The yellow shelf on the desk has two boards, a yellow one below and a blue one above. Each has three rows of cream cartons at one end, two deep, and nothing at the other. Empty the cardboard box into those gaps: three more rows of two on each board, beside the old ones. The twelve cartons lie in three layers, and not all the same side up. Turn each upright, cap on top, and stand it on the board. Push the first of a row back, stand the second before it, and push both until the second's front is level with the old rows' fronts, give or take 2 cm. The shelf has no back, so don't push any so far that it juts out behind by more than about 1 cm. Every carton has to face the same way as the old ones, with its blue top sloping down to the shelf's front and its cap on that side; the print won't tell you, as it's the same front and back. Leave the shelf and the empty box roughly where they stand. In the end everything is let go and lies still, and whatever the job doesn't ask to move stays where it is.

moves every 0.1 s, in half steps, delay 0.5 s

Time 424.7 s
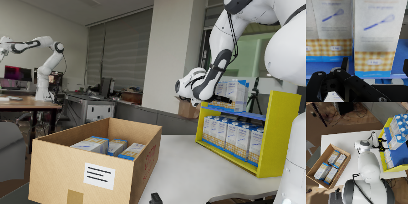C504 R614502499592515536536501407087e575421382

R538520523499498498489
R542514527
R544510533
R546508537
R558508542
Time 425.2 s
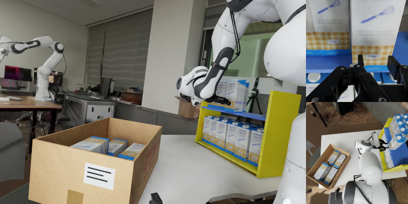C504 R615506498591521535536501407039e577420381

R572508546498498494500
R576508548498500494500
R573510545498500494500
R562510541499500493500
R544510536499498493500
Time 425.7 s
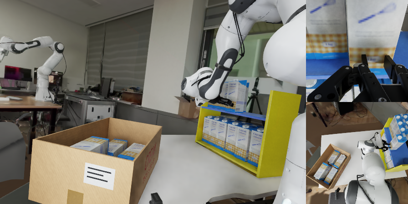C504 R621507499591523536536501407033e579420381

R537510531498498491500
R533510529496498493500
R533510529498498494500
R536510530498498494500
R536510530498498494500
